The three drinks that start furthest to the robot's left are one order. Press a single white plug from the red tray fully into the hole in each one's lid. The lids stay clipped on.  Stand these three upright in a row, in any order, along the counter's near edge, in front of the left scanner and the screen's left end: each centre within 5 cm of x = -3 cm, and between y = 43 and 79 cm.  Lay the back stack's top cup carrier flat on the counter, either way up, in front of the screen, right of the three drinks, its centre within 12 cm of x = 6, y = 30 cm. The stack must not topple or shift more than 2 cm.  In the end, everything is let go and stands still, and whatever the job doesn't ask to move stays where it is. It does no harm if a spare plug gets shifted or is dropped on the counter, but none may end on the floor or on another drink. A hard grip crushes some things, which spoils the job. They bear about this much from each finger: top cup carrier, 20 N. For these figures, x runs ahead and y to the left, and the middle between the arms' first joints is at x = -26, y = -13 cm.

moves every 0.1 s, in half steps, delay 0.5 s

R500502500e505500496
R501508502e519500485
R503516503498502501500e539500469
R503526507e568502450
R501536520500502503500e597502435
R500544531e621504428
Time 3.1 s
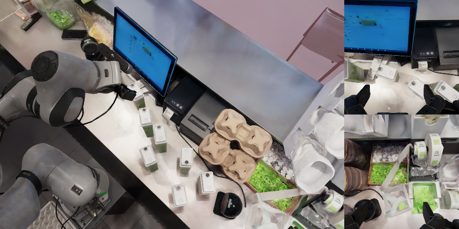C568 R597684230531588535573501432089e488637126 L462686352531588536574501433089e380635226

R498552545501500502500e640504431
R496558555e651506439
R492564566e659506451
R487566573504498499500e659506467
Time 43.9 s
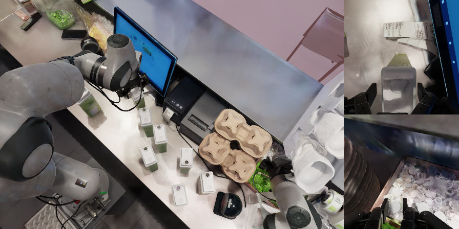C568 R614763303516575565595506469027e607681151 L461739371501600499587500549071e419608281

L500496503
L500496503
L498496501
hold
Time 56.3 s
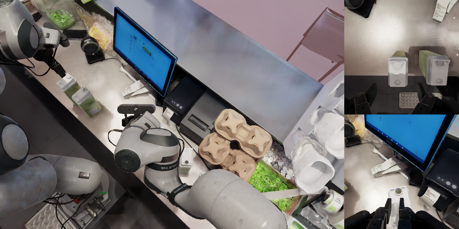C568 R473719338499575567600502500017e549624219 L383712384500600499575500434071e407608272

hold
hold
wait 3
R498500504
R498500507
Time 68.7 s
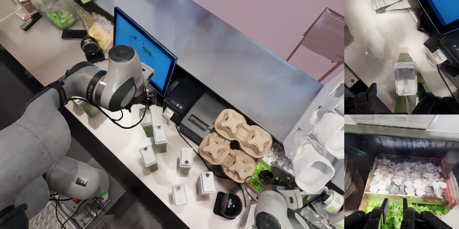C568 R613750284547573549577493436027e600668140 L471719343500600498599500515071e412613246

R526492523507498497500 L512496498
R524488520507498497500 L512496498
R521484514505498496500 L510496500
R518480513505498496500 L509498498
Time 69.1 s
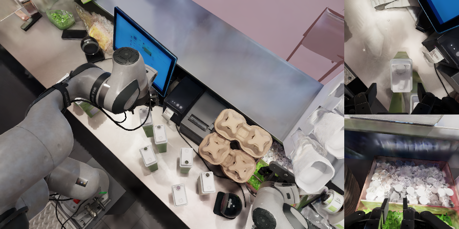C568 R616755289549570551577492436027e603671144 L473719342500600499598500519071e413613246

R516480510505498496500 L506498498
R518480509505498496500
R518480509
R515482506
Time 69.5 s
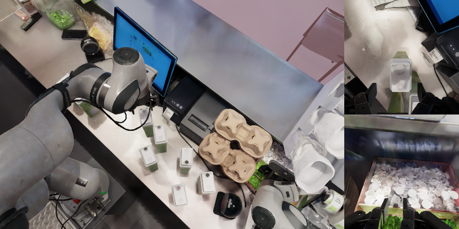C568 R617758291550569553577493436027e604673146 L474718342501600499598500520071e413613246

R511486504
R507488502
R503490500
R500494497
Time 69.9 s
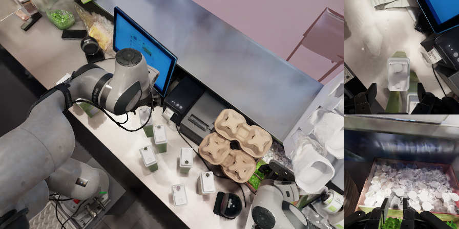C568 R618757292550568553577493437027e604673147 L475718341500600500598500521071e413613246

R499498496
R501500494
R501500494
R501500494
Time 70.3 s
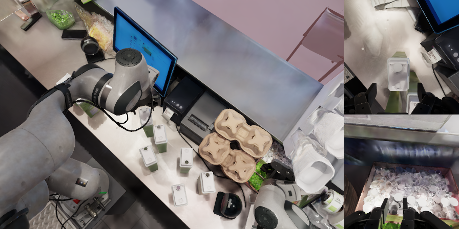C568 R619756293550567555577493437027e604673147 L475718341500600500598500521071e413613246

R501500494
R499500496
R499500496
R497500497
R497500497
hold
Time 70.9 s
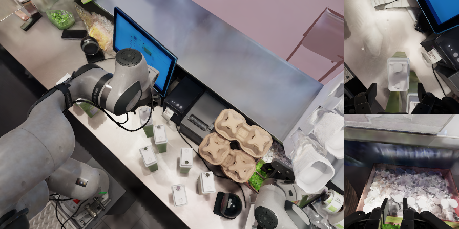C568 R619755293550567555577493437027e604673147 L475718341500600500598500521071e413613246

hold
hold
hold
hold
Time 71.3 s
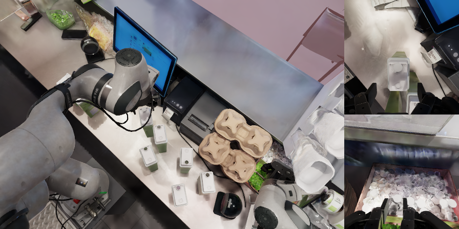C568 R619755293551567554577493437027e604672147 L475718341500600500598500521071e413613246

R501500502 L498504501
R504502505 L498508501
R508506509 L497520500
R513508516 L497530500
R522512524 L500546500
R528518534 L502558499498502501500
R531524545 L504570499
R532530549 L506580498
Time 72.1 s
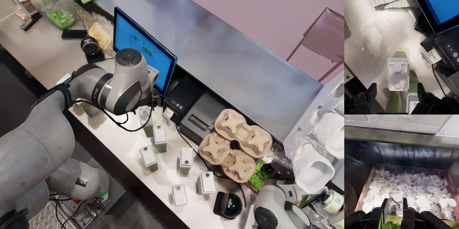C568 R619755292551567555577493437027e604672147 L475718341500600500598500521071e413613246

R527536550 L509578498
R524540545 L509574498
R516544536 L509562498
R507548528 L509554498
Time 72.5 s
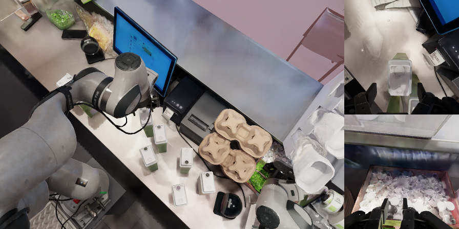C568 R623755294552566554577492436027e604672148 L473724341500600501598500521071e414612248

R502544522e512534521 L507540499
R499540518e509530518 L507530499
R499532518 L507520499
R501528517 L507516499
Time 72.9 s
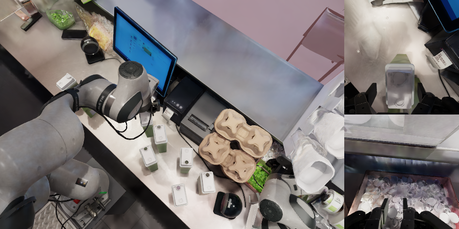C568 R626757298552566554576492436027e606673152 L473733341500600501598500521071e416611252

R499524518 L506512498
R498522517 L504510499
R497522515 L504510499
R496520514 L504510499
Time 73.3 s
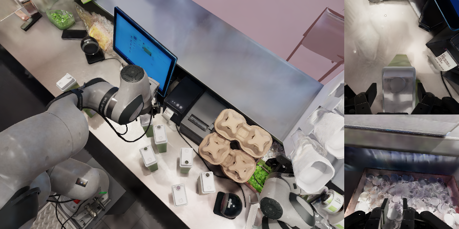C568 R627760299551567554577492436027e607674154 L474738341500600500598500520071e417610256

R493520511 L504510499
R491514505 L503508500
R492508499 L501504502
R492504493
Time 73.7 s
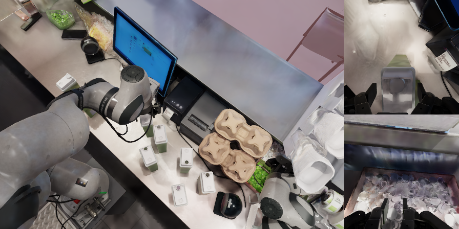C568 R627761299551567554577492437027e607675155 L474738341500600500598500520071e418610257

R492502491
R492502491
R492502491e496490495 L503496500
R492502491e496490495
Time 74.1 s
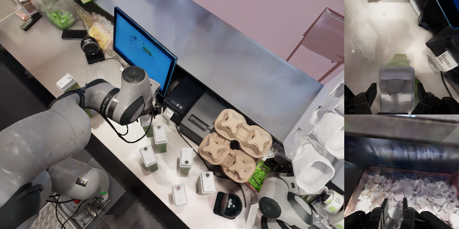C568 R626763300551567554578492437027e607677155 L474739341500600500598500520071e418609258

R494502489
R495500491
R498498491
R502498493
R503498495
R502498496
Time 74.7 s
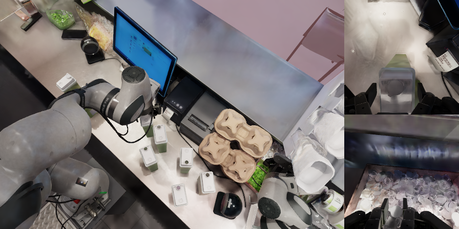C568 R625764300550567555578493437027e607677155 L474740341500600500598500521071e419609258

hold
hold
hold
hold
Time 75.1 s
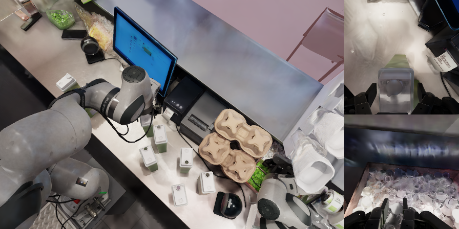C568 R625764299550567555577493437027e607677155 L475739341500600500598500521071e419609258

hold
hold
hold
R500500503501500502473 L499500498500500500460
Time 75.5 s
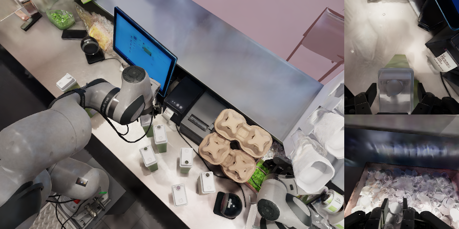C568 R625764298551567554577493437027e607676154 L475739341500600500598500521071e419609258

R500500503501500502472 L499500498500500500460
R500500503500500500476 L499500498500500500460
R501500502500500500483 L499500498500500500460
R501500502500500500483 L499500498500500500460
R501500502500500500483 L499500498500500500460
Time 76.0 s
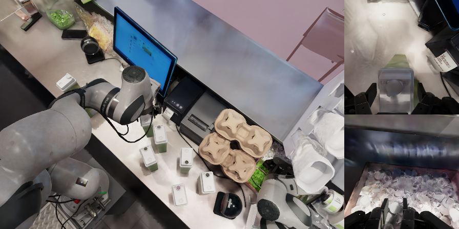C568 R625763298551567554577493437026e607675154 L475739341500600500598500521069e419609258

L499500498500500500460
hold
L499498498
R500498500 L499496498
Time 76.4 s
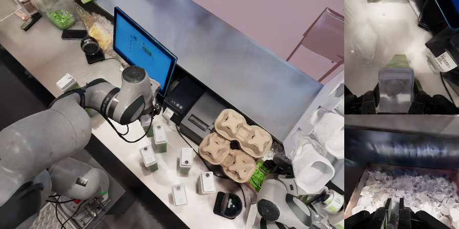C568 R625763298550567555577493437017e607675154 L475739341500600500598500521053e419609258

R500494500 L499490498
R499490498 L499484498
R496484495 L499470498
R494478492 L501456502
R490472488 L490448516502504499490
R486466480 L482442532503506497490
R478464469 L462450551505512496490
R472464459e479452468 L443462569505518496490
